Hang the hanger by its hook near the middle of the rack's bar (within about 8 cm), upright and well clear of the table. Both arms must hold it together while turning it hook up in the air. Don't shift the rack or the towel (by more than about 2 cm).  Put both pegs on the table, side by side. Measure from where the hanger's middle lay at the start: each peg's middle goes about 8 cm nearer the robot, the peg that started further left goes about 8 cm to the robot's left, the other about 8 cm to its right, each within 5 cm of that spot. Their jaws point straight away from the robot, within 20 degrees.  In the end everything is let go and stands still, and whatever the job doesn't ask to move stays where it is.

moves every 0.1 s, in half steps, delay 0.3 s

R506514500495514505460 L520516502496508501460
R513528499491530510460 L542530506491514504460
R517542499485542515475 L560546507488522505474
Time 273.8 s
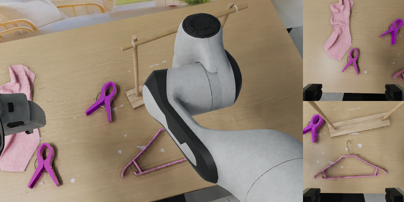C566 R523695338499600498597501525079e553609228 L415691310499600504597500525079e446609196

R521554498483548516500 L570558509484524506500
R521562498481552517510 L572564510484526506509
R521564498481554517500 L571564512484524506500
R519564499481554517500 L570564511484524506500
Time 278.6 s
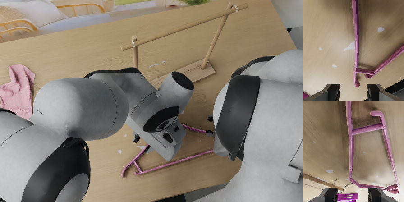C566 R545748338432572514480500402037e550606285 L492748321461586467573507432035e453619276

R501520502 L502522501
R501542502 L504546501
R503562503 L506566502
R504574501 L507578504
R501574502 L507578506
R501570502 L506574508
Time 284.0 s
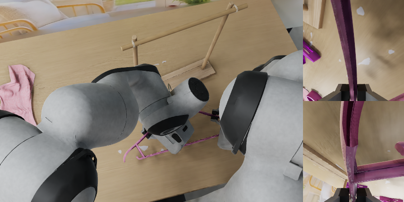C566 R549742346428561534478527406008e552606285 L496744330453588494570533437008e457617272

R511422541560508517492 L507434550559504512492
R513422543560506517492 L506432552557504512492
R512420547560506515492 L508430552557504512492
R513420549560506515492 L508428554557502512492
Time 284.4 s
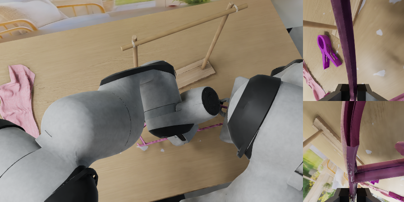C566 R551732352425543551473550418009e554605282 L498734338447582521565555448008e458614266

R513422549560506515492 L509428557559502512492
R516422552560508517492 L511426557558502514492
R518424553560508517492 L515426558556504514492
R520426553560508517492 L517428559556504514492
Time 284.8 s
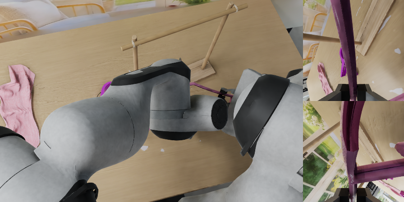C566 R552722358423523560468568434009e556606282 L499724345443571542560571463008e459612262

R521430552558508514492 L517432557553504511492
R521432552554508513492 L516436552551504510492
R519442545547508511492 L516446546543502508492
R518450540541508509492 L515456542538502506492
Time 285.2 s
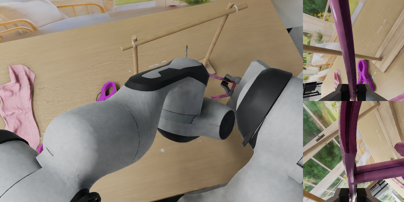C566 R554712364424501564462580453009e557607285 L500713353440553559554582482008e460612261

R519456536537508508492 L514462537534502505492
R519460535535508510492 L514466537532502505492
R517470528527506508492 L513476529524502505532
R515480521519506505492 L511488522518500503532
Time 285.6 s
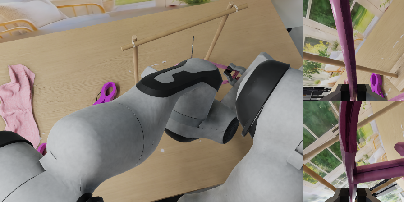C566 R555706368424488564458584467008e558608289 L501706357439541567551586494008e461612260

R512486516513506504492 L510496517512500501527
R507484512513506506492 L513498514511502499506
R505484512513506506492 L517500515511502499500
R503484511513506506492 L517500513511502499500
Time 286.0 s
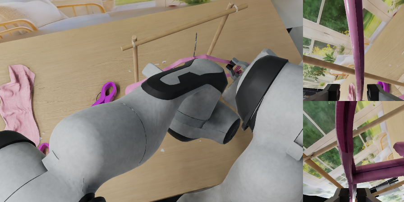C566 R557703370425482563457586474008e558610292 L500703360437534570548587501041e462612260

R504488507509504505492 L516500511509502498500
R503494505 L515502477
R501496502 L513500446
L513496418
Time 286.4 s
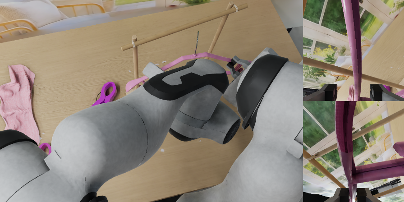C566 R557702371427478564455586478008e559610292 L502703361438532572549587503041e463613261

R501498504500498500492 L482506408492494492537
R500500506500496500492 L450514405482490482537
R500500506 L433514421481488480524
R502502509498494499492 L414518436476486475500
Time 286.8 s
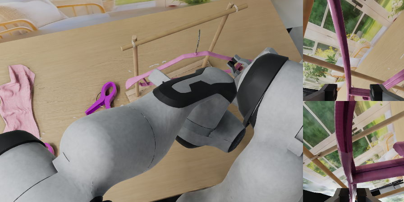C566 R557701372427476564454586480008e559610293 L505704356439530573549587505047e464613260

R502502509498492499492 L404526448475486470500
R502500507498492499492 L409526456475488470500
R500500506498490499492 L404530458473486470500
R500500506496490501492 L405532455472486467500
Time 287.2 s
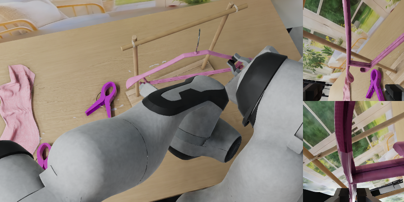C566 R557701373426476563454587480008e559611294 L497708346437542566556583501079e459609254

R501500504496490501492 L415528455473488470500
R501500504496488501492 L415528455473490470500
R501500504494488500492 L413528455471490469500
R501502502494486500492 L421526457473492472500
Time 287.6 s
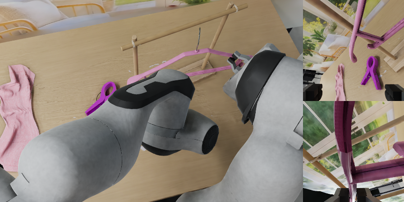C566 R558701375425475562455587480008e559612296 L484714343438556555566575498078e453606251

R501502502494486498492 L419526456473490470500
R501500502494486498492 L417528456472490467500
R501500502494488500492 L425526456476492468500
R501500502494486500492 L423526457474492468500
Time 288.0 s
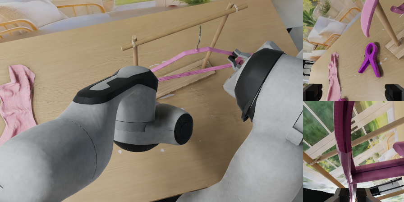C566 R558701376424475560455587479008e559613297 L473719340442568544575566496078e448605248

R499500502494486500492 L423528456474490466500
R502500501494486498492 L430524460476492468500
R501500502496486499492 L428524459478490467500
R501500502496486499492 L426526460478490467500
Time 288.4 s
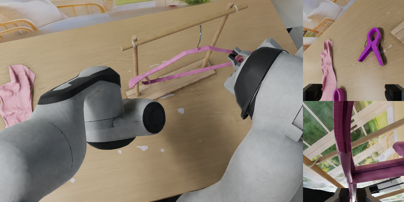C566 R558701378422475558456587478008e560614299 L461725337449580531583555494078e444604246

R501500502494488500492 L434524463480492467500
R501500502494488500492 L431524464481492465500
R501500502494486500492 L429526463479490465500
R502500501494486498492 L436522468483492466500
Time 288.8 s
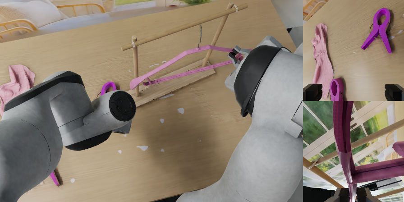C566 R558701379420475555457587477008e560615301 L449731333457589518589544494078e441604246

R503500503494486498492 L434526469483492466500
R503500503494486498492 L431530470483490466500
R503500503494488498492 L439530474484492468500
R503500503494486498492 L434534475484490467500
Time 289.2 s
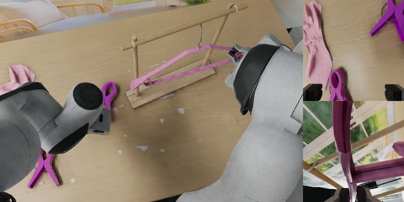C566 R558701380419475553457587476008e560616302 L439735329467594506594534496078e438604247

R503500503494486498492 L435534480486490467500
R504500501494486498492 L436534482488490470500
R502500499494488498492 L455524491494494477500
R502500499494490498492 L461518497497496482500
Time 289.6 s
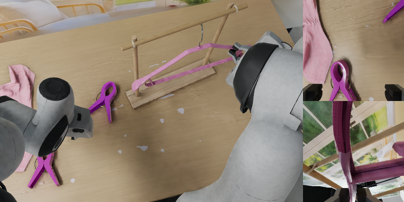C566 R559701382418475551458587475008e560617303 L429739325480598492598521500078e436604249

R501498498494490498492 L468514502497498482500
R501498498494490498492 L470512502496498484500
R501498496494490498492 L469510500496496484500
R503498497494490498492 L473508499497496487500
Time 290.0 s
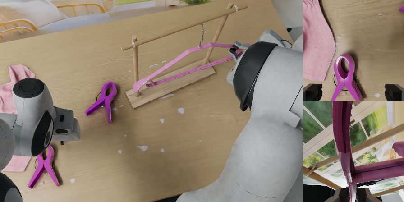C566 R559701382416475549458587474008e561617305 L421743321490598485599511504078e434605253

R504498495494492498492 L477506500497498487500
R504498495494492498492 L479504500499498489500
R502498494494492498492 L479504500499498489500
R501498496494490498492 L479502500499498489500
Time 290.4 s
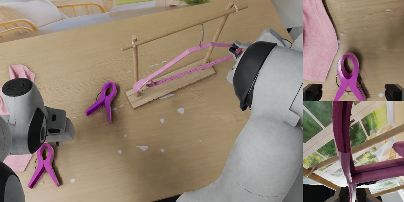C566 R559701383416475548459587473008e561618305 L417746321495598481600506506078e434606256

R501498496494492498492 L483502501499498489500
R502498499496496499492 L489498503501500490500
L493496504502500492500
L496496505504500493500
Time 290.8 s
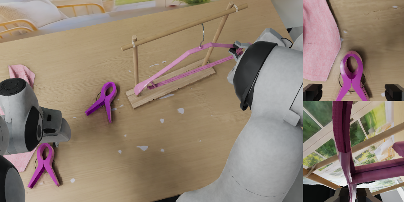C566 R559701383415476546460587471008e561618305 L414747320498598478600504507078e433607257

L496494505504500493500
L497494503504500493500
L497496503504502495500
L498496501
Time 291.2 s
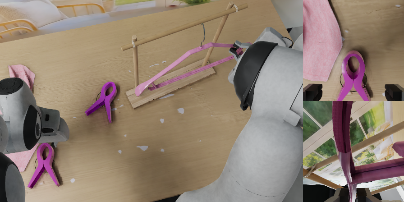C566 R559701383414476545460587470008e561618305 L414747320499598478600503508078e433607258

L502496501
L504496501
L506496502
L504496501
